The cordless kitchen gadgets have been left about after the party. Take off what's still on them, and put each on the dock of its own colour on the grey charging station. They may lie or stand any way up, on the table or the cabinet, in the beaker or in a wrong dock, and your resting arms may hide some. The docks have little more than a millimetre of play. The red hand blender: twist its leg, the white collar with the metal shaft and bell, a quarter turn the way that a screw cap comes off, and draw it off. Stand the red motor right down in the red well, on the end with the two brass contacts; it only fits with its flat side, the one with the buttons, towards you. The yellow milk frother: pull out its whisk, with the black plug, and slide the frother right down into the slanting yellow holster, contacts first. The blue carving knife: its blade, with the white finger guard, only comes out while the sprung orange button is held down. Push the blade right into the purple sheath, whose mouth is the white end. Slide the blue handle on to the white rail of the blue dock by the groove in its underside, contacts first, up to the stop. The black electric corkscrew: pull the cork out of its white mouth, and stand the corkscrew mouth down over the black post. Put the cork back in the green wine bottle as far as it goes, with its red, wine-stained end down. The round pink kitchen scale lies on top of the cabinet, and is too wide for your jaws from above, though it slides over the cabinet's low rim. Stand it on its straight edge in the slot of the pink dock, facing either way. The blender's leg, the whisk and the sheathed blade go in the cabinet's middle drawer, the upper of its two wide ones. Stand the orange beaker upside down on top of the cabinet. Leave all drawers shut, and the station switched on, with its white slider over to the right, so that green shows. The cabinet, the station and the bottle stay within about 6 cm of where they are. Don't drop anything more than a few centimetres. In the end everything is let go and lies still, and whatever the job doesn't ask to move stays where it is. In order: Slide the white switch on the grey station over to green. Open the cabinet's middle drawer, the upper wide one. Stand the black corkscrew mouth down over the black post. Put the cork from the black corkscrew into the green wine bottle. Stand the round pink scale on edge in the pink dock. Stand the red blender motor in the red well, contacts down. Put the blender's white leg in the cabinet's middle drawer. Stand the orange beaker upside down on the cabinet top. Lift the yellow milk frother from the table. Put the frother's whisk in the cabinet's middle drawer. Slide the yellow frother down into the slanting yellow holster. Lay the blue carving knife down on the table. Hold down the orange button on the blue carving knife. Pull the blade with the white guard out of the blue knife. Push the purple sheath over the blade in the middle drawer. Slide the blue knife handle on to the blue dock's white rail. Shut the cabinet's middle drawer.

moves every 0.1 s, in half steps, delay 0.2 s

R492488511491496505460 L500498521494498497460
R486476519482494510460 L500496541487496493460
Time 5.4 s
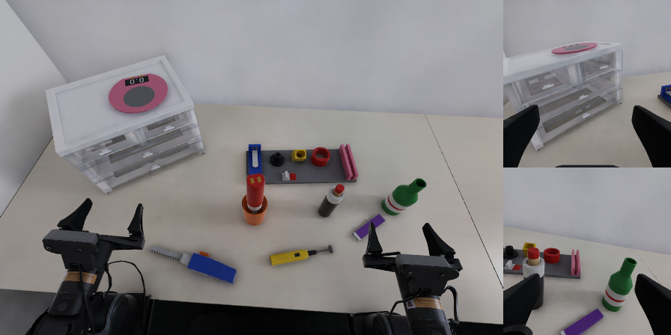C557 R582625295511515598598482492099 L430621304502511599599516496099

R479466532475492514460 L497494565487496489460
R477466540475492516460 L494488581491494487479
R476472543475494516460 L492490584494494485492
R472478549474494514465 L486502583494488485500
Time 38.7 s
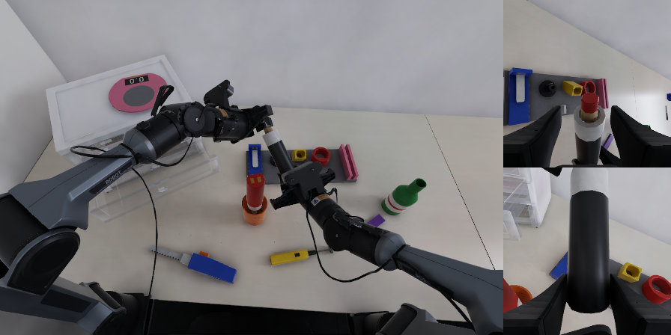C557 R527635334466545583589487544041 L510614353560563549575434494051

L517496511
L515494510504500495500
L516492509504500495500
L517494511
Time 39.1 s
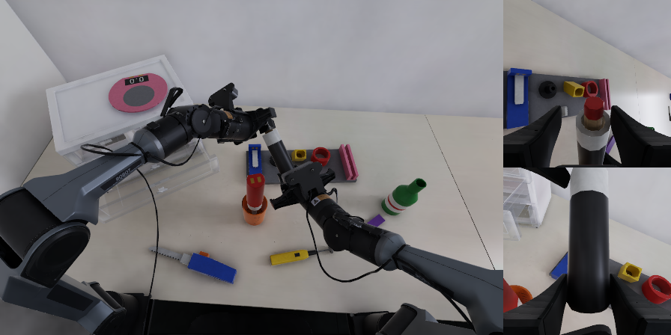C557 R527635334466545583589487544041 L512616354560564549575434494051

L517496511
L514492508
L509488504
L506486503503502496460
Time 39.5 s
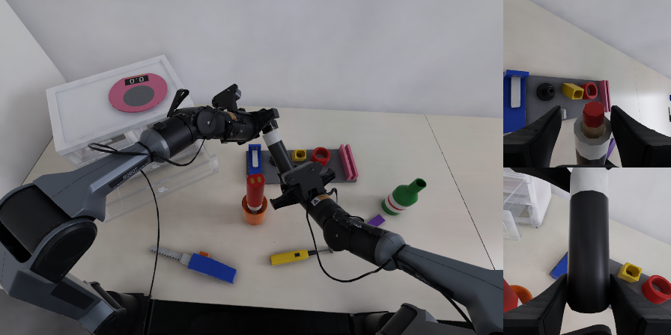C557 R527635334466545583589487544041 L513618355560563549575434493051

L506484503503502496460
L505484502503502496464
R501496502 L502488504504500498482
R501496502 L500490504502500499482
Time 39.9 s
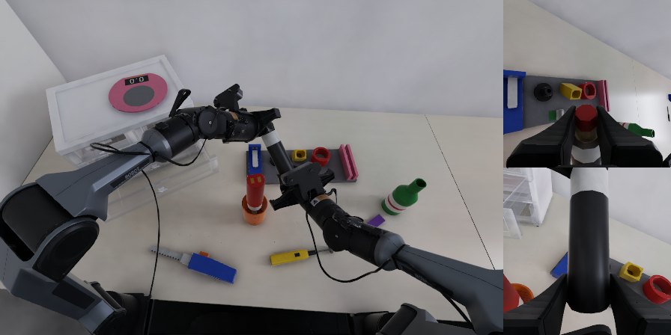C557 R526635333465545582588486545041 L514618355561563549574434493019

R503496501 L500490504502500499482
R501498502 L499490503
L499492503
L500494500
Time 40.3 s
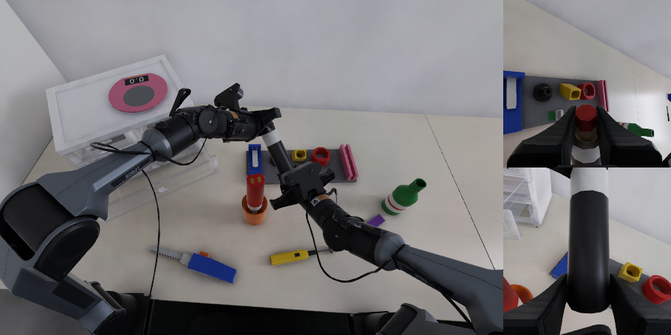C557 R526635334466545583589486544041 L514617355561562549574434492019

L500496500
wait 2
R501506497 L493492508504498498490
R502510495496500500490 L488486516505496497490
R502516492495500498490 L487482518507494496490
R502520492492500498490 L481478524507492496490
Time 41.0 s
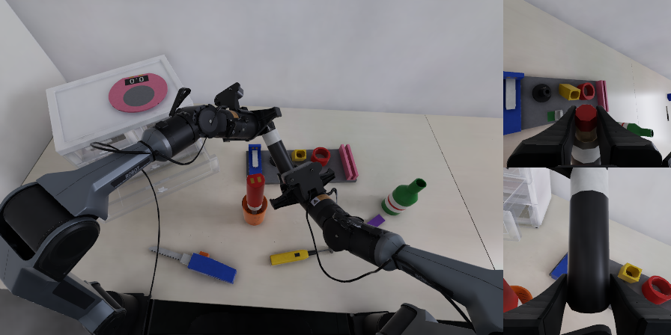C557 R526634334465544583589487544041 L514617356561562549574434492019

R503524489492498498490 L480474529510490497490
R505528488489498497490 L477470533511490496490
R506528485489498497490 L477470533511490494490
R506528485491498496490 L479472532509492495490
R506528483493498495490 L480474529510492497490
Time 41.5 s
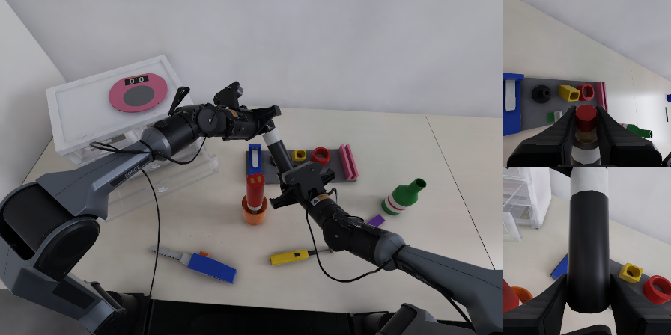C557 R526635334465545582589488544041 L514616357561562550574433492019

R508528482493498495490 L480474529510492497490
R508524482495498496490 L487482521505496497490
R505514488 L490490510
R505508488 L492494507
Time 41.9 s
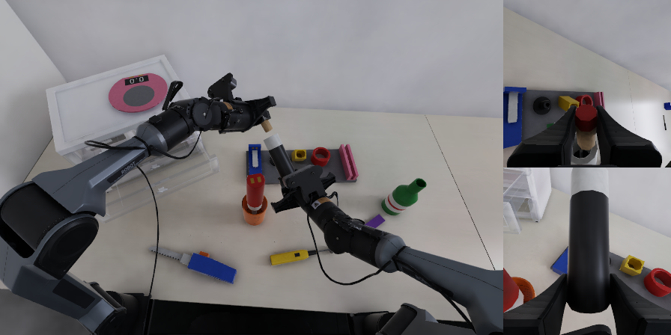C557 R528638331466548581589488544041 L511612362560558555573432492019

R506504490 L495500503
R506502490 L493502504
R506502490 L494502506
R503500494 L495506503
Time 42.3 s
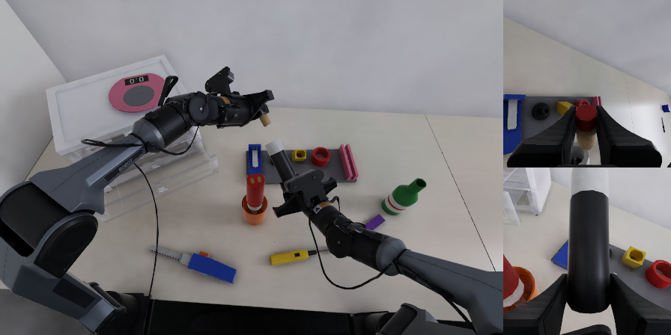C557 R529640329466550580589489544041 L510609363560556556573432491019

R501496497 L497512499
R499494498 L501518497
R498494501 L501518497
R498492501 L503518496
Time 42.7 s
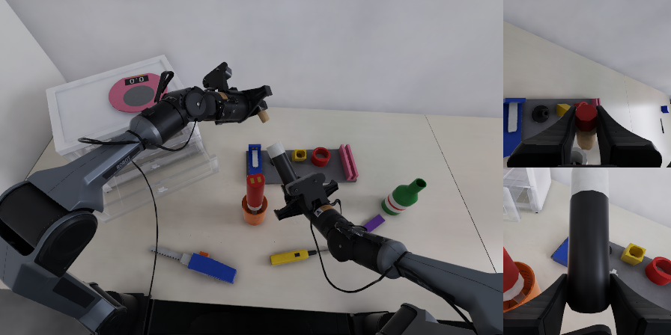C557 R529641329466550580589489544041 L509608364560556557572432490019

R500494500 L501514497
R500494500 L501510497
L499506498
L499504498
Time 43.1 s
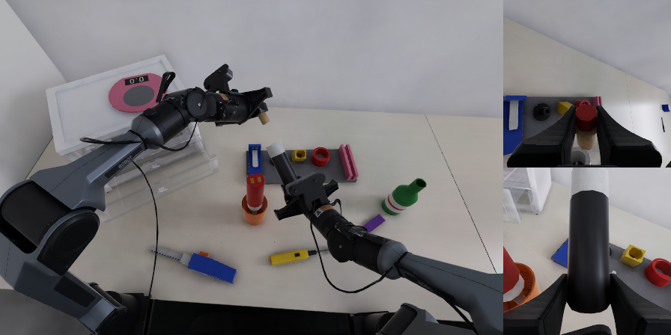C557 R529641329466549581589488545041 L510609364560557555573432491019

L499504498
L499504498
hold
hold
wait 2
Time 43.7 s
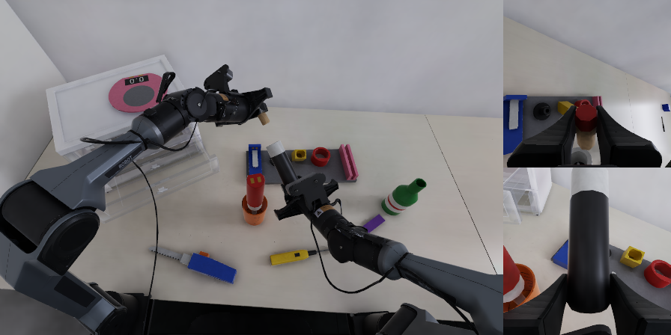C557 R529640329466548581589488545041 L509610364560558555573432491019

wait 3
R501504511490508508490
R505506522484516516490
R505506529475522525490
R507510533469526531490
R506516531466528533490
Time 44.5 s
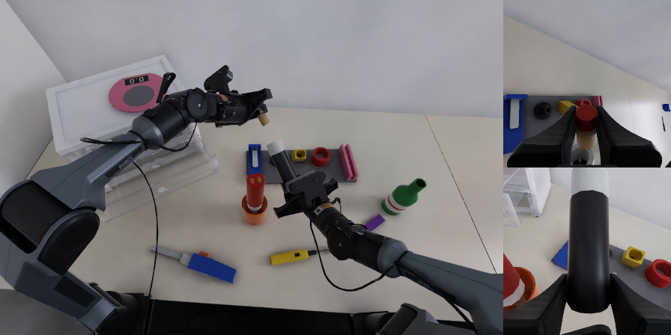C557 R529640331467550580591494541041 L509610364560558555573432492019

R504518528466526533490
R505520525466526533490
R504520523466526533490
R502518520466526534490
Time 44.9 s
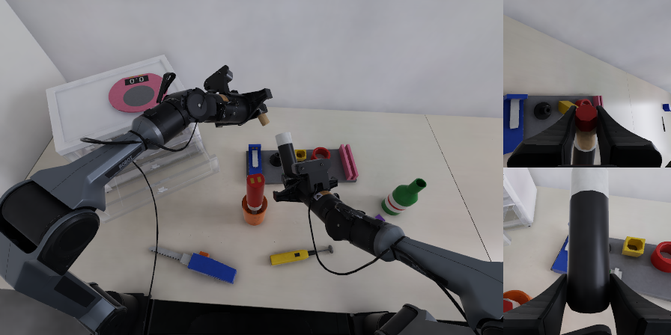C557 R530641335469557576595515527041 L509610364560558555573432492019

R501518518466526534490
R498516517466526534490
R494516515466524534490
R489512513467524536490
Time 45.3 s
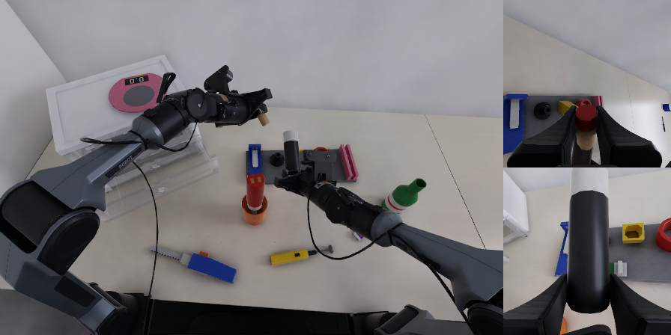C557 R531643339470563571593534510041 L509610364560558555573432492019

R484510513467524536490
R479506512468524538490
R476504511466524537490
R474502510467522536490
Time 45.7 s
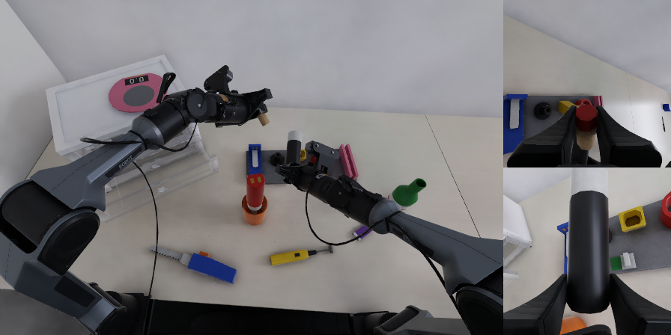C557 R530644341466567566585552490041 L509610364560558555573432492019

R474500510468522534490
R474498510470520533490
R474496510471522534490
R476494511471522534490
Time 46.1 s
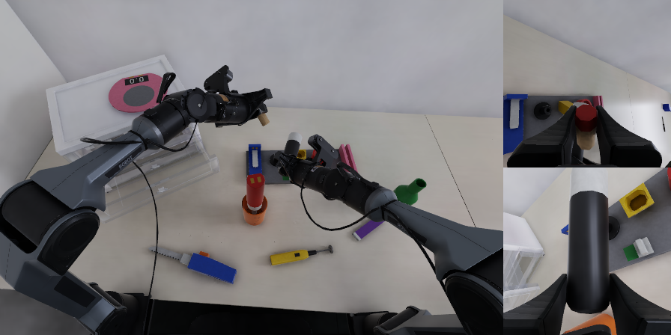C557 R526643343462570560571564471041 L509610364560558555573432492019

R476490511470522537490
R478486514469524540490
R479484516471524539490
R483482519471524539490
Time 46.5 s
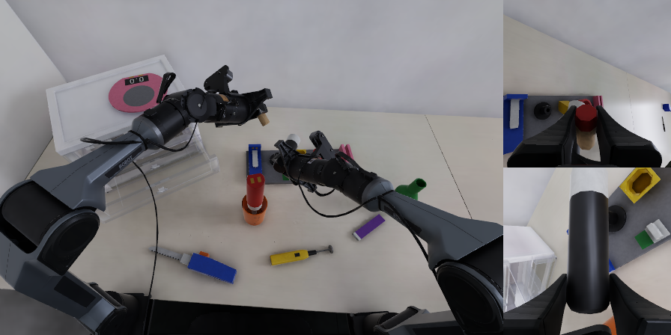C557 R522641345457570556554570454041 L509610364560558555573432492019

R486480519471524539490
R488478520471524539490
R490476519472522541490
R491476521472522541490
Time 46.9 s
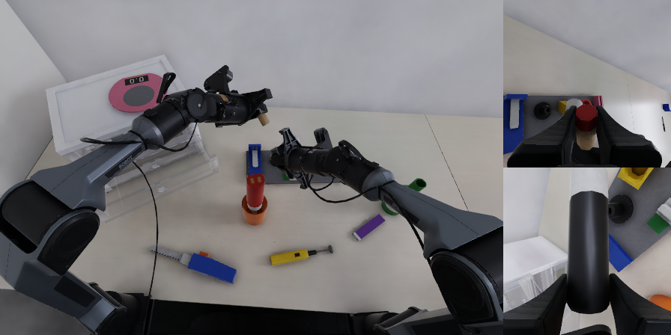C557 R521638349451568555533572439041 L509610364560558555573432492019

R493476520470522541490
R493478520469522540490
R492478518469520540490
R493482516469518540490
